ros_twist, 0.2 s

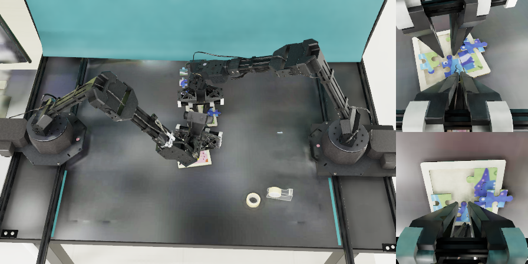R 138 -8 21, 0 -1 -100, 10 -99 1, 12. L 86 -17 16, 89 -18 -42, -19 -98 3, 0. Camera -773 -23 1254, 56 1 -83, 3 -100 0

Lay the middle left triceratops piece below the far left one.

right_twist: {linear: {x: 0.002, y: 0.001, z: 0.002}, angular: {x: 0.00, y: 0.00, z: 0.00}}
right_gripper: {position: 0.012}
left_twist: {linear: {x: 0.003, y: 0.001, z: 0.003}, angular: {x: 0.02, y: -0.01, z: -0.01}}
left_gripper: {position: 0.000}
